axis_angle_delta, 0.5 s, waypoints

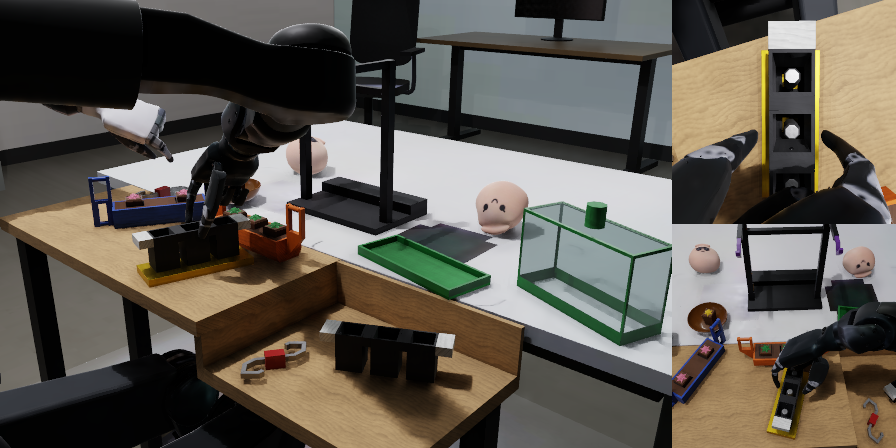R 379 5 69, -32 8 -94, 26 97 -1, 49, tips -3 89 170, -5 155 186, -15 93 120, -33 96 122, -55 97 119. L 535 342 82, 58 14 -81, 24 -97 0, 34, tips -1 109 159, -1 165 168, 8 104 106, 27 105 107, 46 109 110. Camera -155 -801 418, 67 66 -34, 70 -72 -1

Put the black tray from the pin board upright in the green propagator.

right position: -0.3 0.5 -1.5; rotation: -0.31 0.72 -0.62 0.1; gripper: 4.6; thumb: 0.0 0.0 0.0; index: 0.0 0.0 0.0
left position: 0.0 0.0 0.0; rotation: -0.44 0.52 0.73 0.1; gripper: 3.4; thumb: 0.0 0.0 0.0; index: 0.0 0.0 0.0
